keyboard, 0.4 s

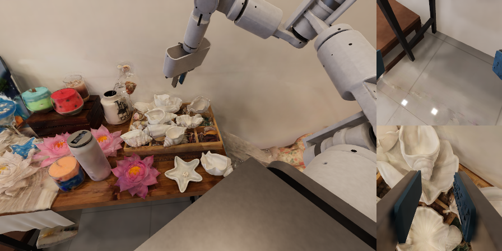R -42 309 607, -27 87 42, 77 -7 64, 26. L -637 773 102, -45 67 58, 79 0 61, 94. Base. Head -38 42. Camera 510, 0 67 75, 100 0 0

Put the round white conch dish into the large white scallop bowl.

esc
